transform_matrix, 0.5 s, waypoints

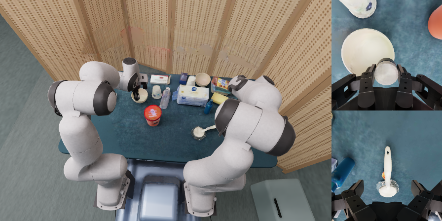R 394 -410 156, -12 32 -94, -93 -36 0, 85. L 537 183 106, 0 0 -100, -98 -19 0, 37. Camera -160 -39 1131, 50 1 -86, 6 -100 2
right matrix: 0.339 -0.932 -0.125 0.394 -0.876 -0.362 0.319 -0.410 -0.343 0.001 -0.939 0.156; gripper: 0.085
left matrix: 0.194 -0.981 0.004 0.537 -0.981 -0.194 0.004 0.183 -0.003 -0.005 -1.000 0.106; gripper: 0.037

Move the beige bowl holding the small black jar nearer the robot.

right matrix: 0.340 -0.932 -0.125 0.394 -0.876 -0.362 0.319 -0.410 -0.342 0.001 -0.940 0.156
left matrix: 0.072 -0.997 -0.002 0.566 -0.997 -0.072 0.001 0.178 -0.001 0.002 -1.000 0.109; gripper: 0.000
